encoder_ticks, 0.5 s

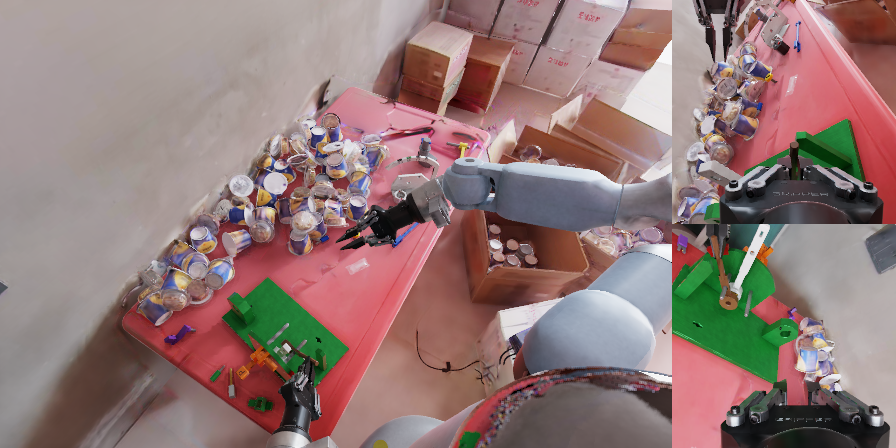R joints 25 -19 -71 112 15 30 -26, 409 -340 198, 61 61 -50, 66 -4 75, 19. L joints -39 -57 107 -131 -35 21 -32, 333 -110 117, 42 -77 -49, -68 9 -73, 9. Camera 149 61 906, 34 -50 -80, -82 -57 0
2330,1833,1241,3323,2217,2391,1757,19,1608,1401,3263,553,1647,2285,1681,9

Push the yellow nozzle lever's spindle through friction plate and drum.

2330,1833,1241,3323,2217,2391,1757,19,1645,1399,3311,552,1736,2320,1594,0
